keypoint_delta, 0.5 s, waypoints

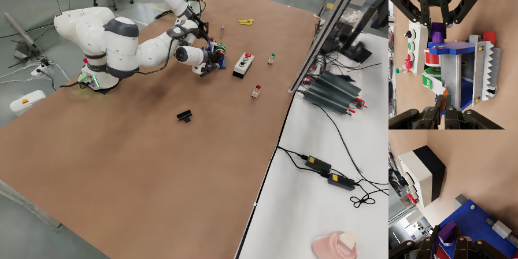R 199 778 1118, 63 48 60, -66 74 10, 26. L 125 711 1231, 69 73 2, -72 68 13, 7. Camera 863, 5 80 60, 100 -6 0

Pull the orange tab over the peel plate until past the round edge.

R500500500483519503517480497 L477502506499500504490511506
